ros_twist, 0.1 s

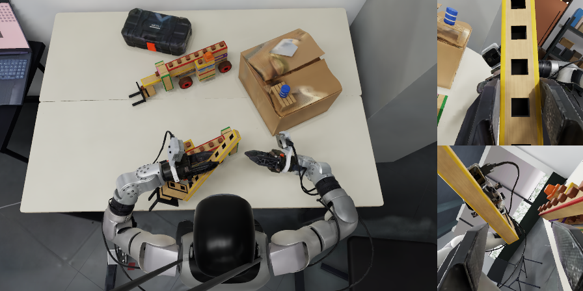R 269 -86 175, 13 95 27, 51 17 -85, 55. L 239 21 258, 25 -97 3, -86 -20 47, 31. Camera 14 3 1034, 32 0 -95, -2 -100 -1

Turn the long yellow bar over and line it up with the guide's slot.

right_twist: {linear: {x: -0.007, y: 0.005, z: -0.016}, angular: {x: 0.00, y: 0.00, z: 0.00}}
right_gripper: {position: 0.056}
left_twist: {linear: {x: 0.085, y: -0.018, z: 0.004}, angular: {x: -0.45, y: 0.36, z: 0.45}}
left_gripper: {position: 0.000}
